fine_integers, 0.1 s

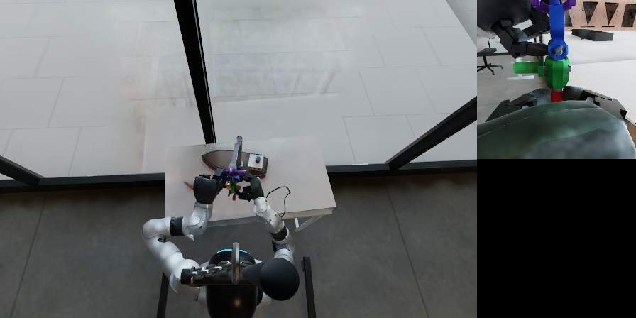R 321 -6 230, 22 97 -6, 97 -22 1, 12, tips -28 77 130, -23 90 127, -57 44 58. L 325 29 288, 56 -63 -54, 58 -17 80, 15, tips 21 67 120, 22 87 124, 50 34 46. Camera 26 -8 1100, 42 -2 -91, -2 -100 1
32088,-633,22993,-14229,-11428,-13451,1226,-2791,7664,12973,-2288,9048,12750,-5719,4386,5770,32527,2909,28784,18560,10803,2267,1546,2127,6746,11991,2190,8668,12433,4967,3423,4629

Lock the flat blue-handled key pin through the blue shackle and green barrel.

32092,-639,22989,-14229,-11428,-13451,0,-2788,7679,12966,-2299,9079,12762,-5719,4386,5769,32440,2813,28860,17641,9264,4024,0,2129,6741,11991,2217,8757,12461,4966,3424,4626
